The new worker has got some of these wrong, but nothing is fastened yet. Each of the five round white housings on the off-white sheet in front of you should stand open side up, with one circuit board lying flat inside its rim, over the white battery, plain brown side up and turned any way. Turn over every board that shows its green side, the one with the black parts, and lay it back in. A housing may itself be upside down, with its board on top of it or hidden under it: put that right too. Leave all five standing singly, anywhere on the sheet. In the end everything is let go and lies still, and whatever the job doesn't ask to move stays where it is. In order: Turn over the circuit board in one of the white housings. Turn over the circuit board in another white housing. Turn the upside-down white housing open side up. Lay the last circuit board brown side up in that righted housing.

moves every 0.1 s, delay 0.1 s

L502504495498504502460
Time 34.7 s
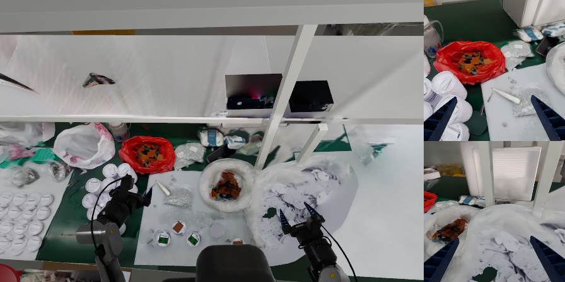C562 R578768321472530591596503528101e571748196 L422767343521558579597500474101e421757235

L505509489497507505460
L507515482495511508460e474488483
L510518477493514509474e466484480
L509521474492515511486
L510521475493516510500
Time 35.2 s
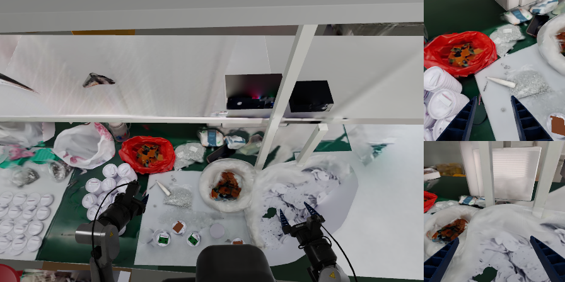C562 R578768321472530591596503528101e571748196 L425773335526567570590508458045e413753230

L510521476493516509500e474482488
L509521476493515510500e470478489
L509522474493515511500
L511521475493515510500
L511521476493515509500e478480500
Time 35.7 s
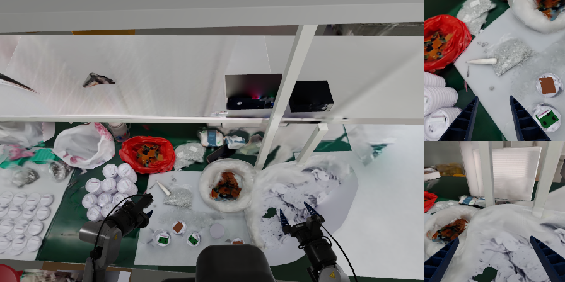C562 R578768321472530591596503528101e571748196 L431785322530580551571517431043e401745226

L510521476493515510500e475475502
L508522474492516511500
L510521476493516510500
L509520478494515510500e485483511
L509521478494515510500e484480515
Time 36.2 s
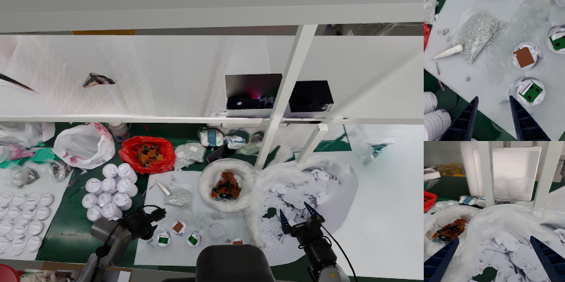C562 R578768321472530591596503528101e571748196 L436795310527590533547518413043e394738229

L507520479493516510500
L508519481493516510500
L506517485493515510500
L506516487493516510500e495488529
L505514490494516510500e495485533
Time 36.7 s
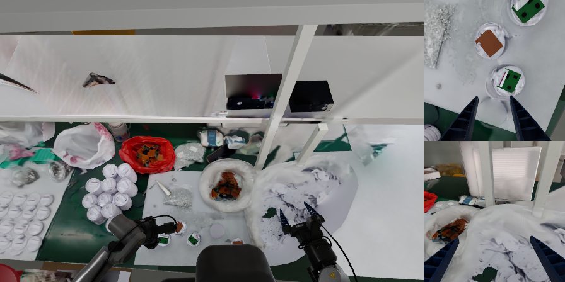C562 R578768321472530591596503528101e571748196 L439804301518597516521513403043e392734237

L501513491494516510500
L501512493494515510500
L502511495494515510500
L502506498496509506500e502490525
L502505500498505504500e498485522
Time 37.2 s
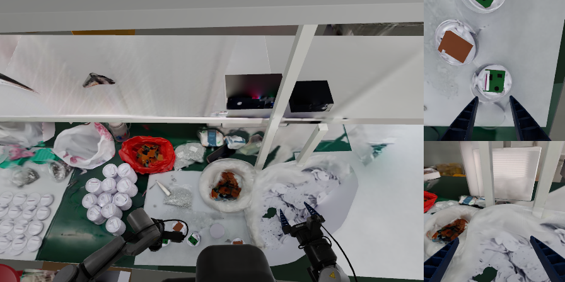C562 R578768321472530591596503528101e571748196 L441810297504600503493503400043e393732250

L497506500498506505500
L500505500498505503500
L499504501
L499505500e496487510
L500505500e495483512
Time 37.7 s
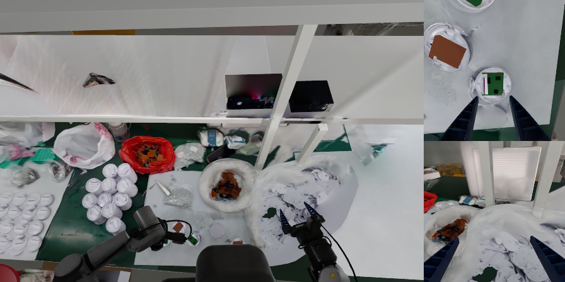C562 R578768321472530591596503528101e571748196 L441813296500600500487500401043e394729257

L497504501
L498505501
L499505500
L500503500e498492506
Le498491506
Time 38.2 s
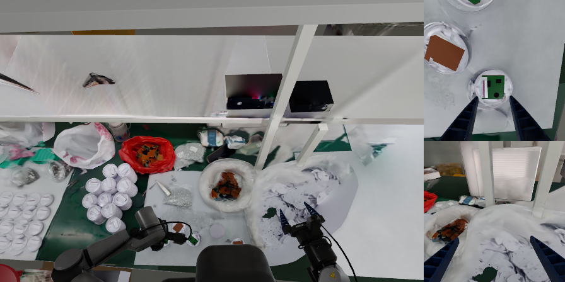C562 R578768321472530591596503528101e571748196 L441815296500600500487500401043e393726260

L497500501
hold
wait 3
L501501501
L502503502500501500500
L503505502
